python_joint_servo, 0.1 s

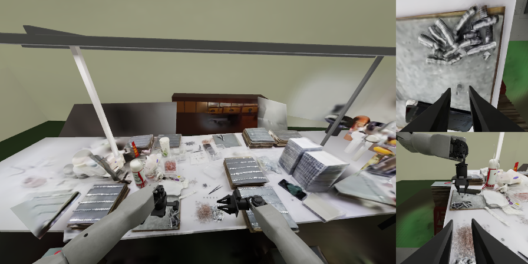R joints -13 -24 22 71 -26 13 78, 535 -80 133, -1 100 -4, 100 1 -1, 28. L joints 26 42 -48 -88 -37 32 78, 531 245 45, 0 0 -100, -100 1 0, 28. Torso joints -206. Base. Camera 150 57 828, 86 -2 -52, -1 -100 2
right.servo_j([-0.221, -0.422, 0.389, 1.243, -0.445, 0.230, 1.363])
right.gripper.move(0.028)
left.servo_j([0.450, 0.734, -0.836, -1.543, -0.643, 0.555, 1.360])
left.gripper.move(0.028)
torso.move(-0.206)
base.move(0.000, 0.000, 0.000)

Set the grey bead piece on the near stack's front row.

right.servo_j([-0.225, -0.397, 0.396, 1.233, -0.452, 0.234, 1.361])
